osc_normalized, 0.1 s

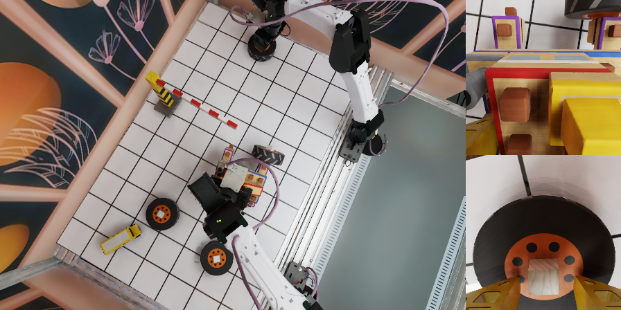R 466 -468 56, 11 -3 -99, -20 -98 0, 42. L 329 77 158, 6 -46 -88, -99 -12 0, 63. Camera 302 123 924, 8 -16 -98, -89 -46 0

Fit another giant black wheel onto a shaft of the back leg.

[0.003, -0.002, 0.000, 0.004, 0.000, 0.000, 0.10, 0.000, 0.000, 0.000, 0.000, 0.000, 0.000, -0.09]
